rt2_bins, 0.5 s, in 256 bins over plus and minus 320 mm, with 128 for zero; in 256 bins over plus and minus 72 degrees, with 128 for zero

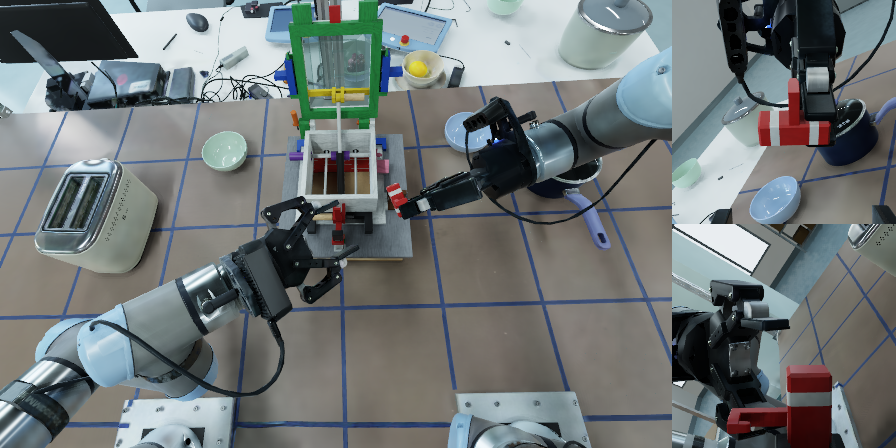R 391 -114 378, -29 93 -22, 55 -2 -84, 19. L 366 -17 379, 53 -81 -23, -78 -37 -50, 66. Camera 182 -28 795, 41 4 -91, -2 -100 -6

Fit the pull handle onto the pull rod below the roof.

0 128 128 128 128 128 128 254 137 105 131 129 128 127 64
